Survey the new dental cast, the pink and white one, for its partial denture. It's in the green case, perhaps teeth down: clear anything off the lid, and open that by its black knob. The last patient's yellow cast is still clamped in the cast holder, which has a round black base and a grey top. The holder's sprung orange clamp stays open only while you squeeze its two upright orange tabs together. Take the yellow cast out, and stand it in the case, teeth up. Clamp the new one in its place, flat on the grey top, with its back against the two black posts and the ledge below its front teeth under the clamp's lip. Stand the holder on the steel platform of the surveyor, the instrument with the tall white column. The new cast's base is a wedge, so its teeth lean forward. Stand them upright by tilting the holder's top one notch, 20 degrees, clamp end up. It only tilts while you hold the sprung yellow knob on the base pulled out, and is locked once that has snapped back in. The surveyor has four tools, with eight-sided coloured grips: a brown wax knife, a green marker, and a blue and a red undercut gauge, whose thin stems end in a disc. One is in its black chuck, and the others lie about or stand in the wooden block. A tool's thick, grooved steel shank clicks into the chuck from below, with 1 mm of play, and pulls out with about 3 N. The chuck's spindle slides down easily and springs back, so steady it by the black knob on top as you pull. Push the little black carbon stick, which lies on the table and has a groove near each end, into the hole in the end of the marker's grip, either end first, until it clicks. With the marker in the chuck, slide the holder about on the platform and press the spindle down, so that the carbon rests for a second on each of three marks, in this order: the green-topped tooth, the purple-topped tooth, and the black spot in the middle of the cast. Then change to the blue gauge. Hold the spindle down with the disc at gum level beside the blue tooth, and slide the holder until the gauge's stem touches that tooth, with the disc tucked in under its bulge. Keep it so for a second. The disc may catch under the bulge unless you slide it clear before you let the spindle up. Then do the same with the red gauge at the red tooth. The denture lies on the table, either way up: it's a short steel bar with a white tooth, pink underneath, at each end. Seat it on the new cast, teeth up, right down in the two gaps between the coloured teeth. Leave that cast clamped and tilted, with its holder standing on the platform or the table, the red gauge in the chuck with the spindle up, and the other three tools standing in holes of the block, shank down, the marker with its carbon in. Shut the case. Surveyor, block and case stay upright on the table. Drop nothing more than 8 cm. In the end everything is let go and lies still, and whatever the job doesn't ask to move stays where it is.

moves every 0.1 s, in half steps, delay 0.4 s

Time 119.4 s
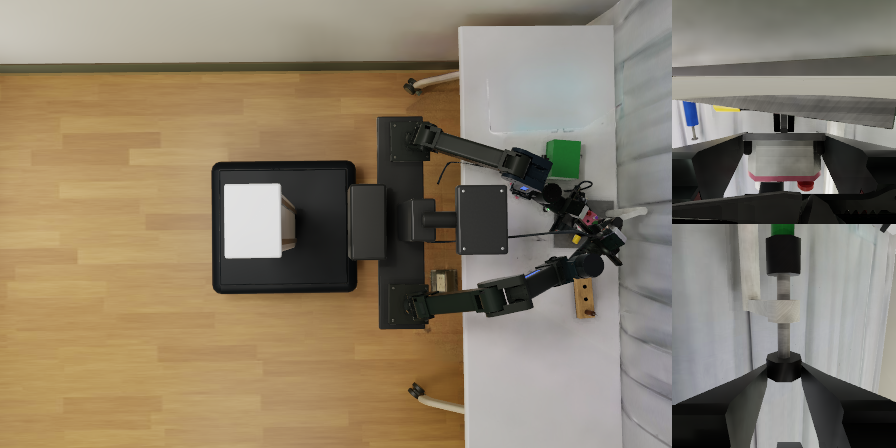C588 R706930261572518567432500573028 L707983260586512450551500586068

L480500475500508503490
L484500477500508503490
L488500479500508500490
L488500479500510500490
L488500479500510500490
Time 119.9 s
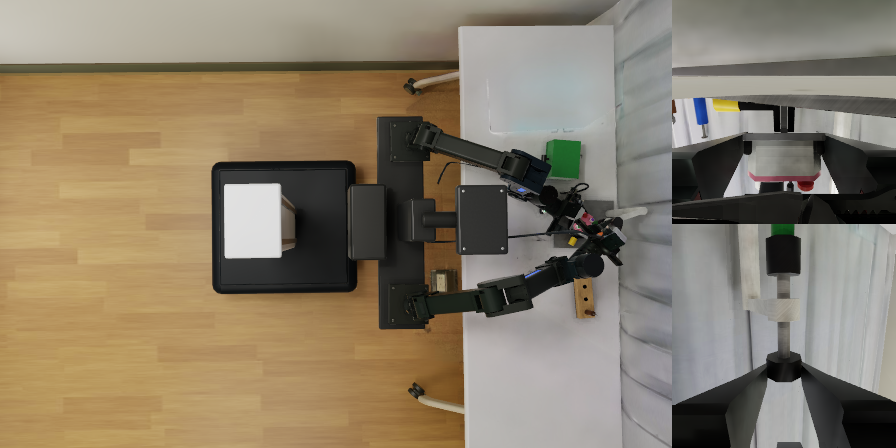C588 R706930261572518567432500573028 L704983259585512449551500586068

L488500479500508500490
L487500480500508500490
L490500485500506500490
L494500492
hold
hold
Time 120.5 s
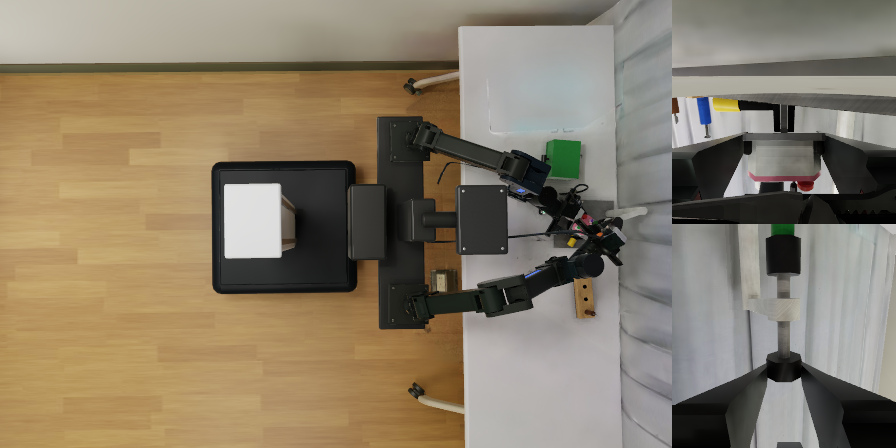C588 R706930261572518567432500573028 L704983258585512448552500585068

hold
R500504500
R500508500
R500512500
R500514500
R500518500
R500518500
R500514500
R500510500
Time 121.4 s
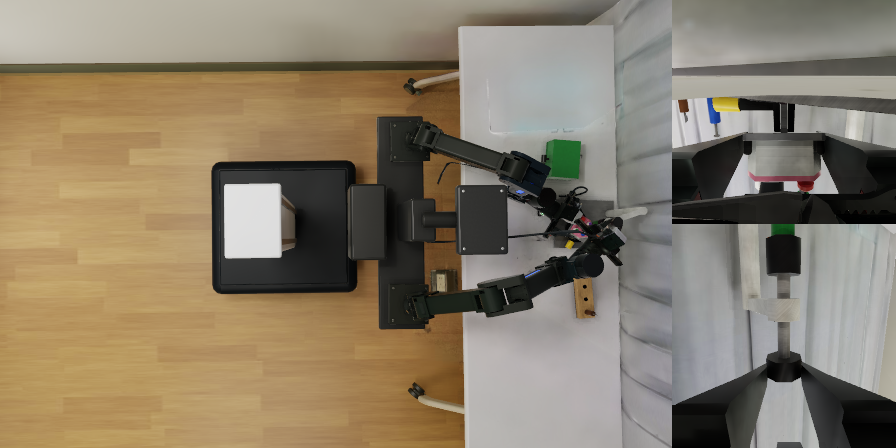C588 R706930261572517567432500573028 L702983256584512446554500584068

R500508500
R500508500
R500506500
R500506500
R500504500
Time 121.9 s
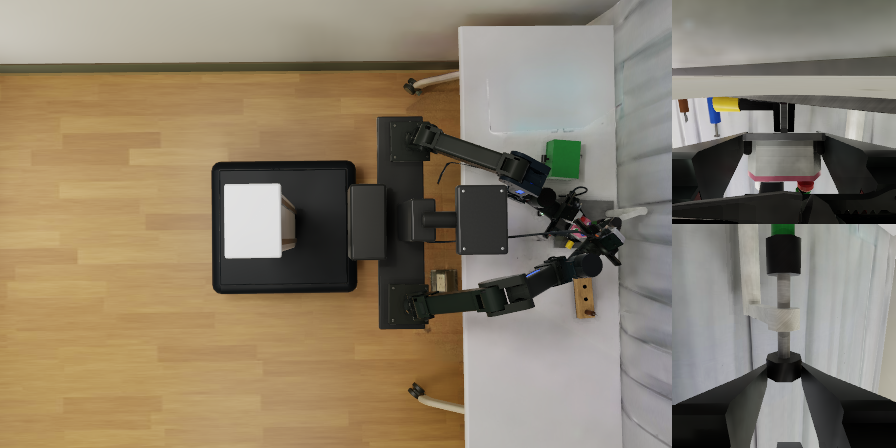C588 R706932261572517567432500573028 L702983256584512446554500584068

R500504500
R500504500
R500504500
hold
R500504500
